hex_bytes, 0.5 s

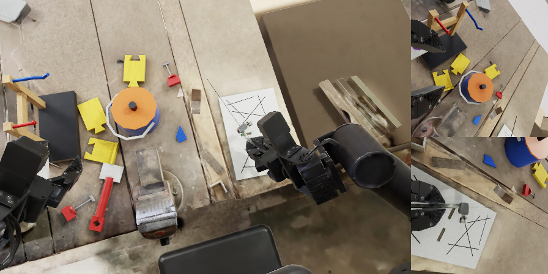R 120 837 194, -33 84 44, 80 0 60, 8. L -284 652 132, 5 78 62, 87 28 -42, 60. Camera 890, 0 97 25, 100 0 0

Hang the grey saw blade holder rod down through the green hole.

9D16A678D897A4B54CFFFA09A158B474E806C9F6AF
